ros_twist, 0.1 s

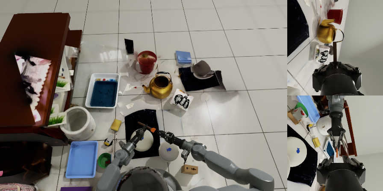R 427 -121 332, 55 80 -25, 32 8 94, 30. L 489 -40 301, 77 -60 -21, 32 8 94, 12. Camera 66 -1 1542, 48 -2 -88, -4 -100 0

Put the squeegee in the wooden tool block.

right_twist: {linear: {x: 0.033, y: 0.050, z: -0.027}, angular: {x: 0.00, y: 0.00, z: 0.00}}
right_gripper: {position: 0.030}
left_twist: {linear: {x: 0.000, y: 0.000, z: 0.000}, angular: {x: 0.00, y: 0.00, z: 0.00}}
left_gripper: {position: 0.000}
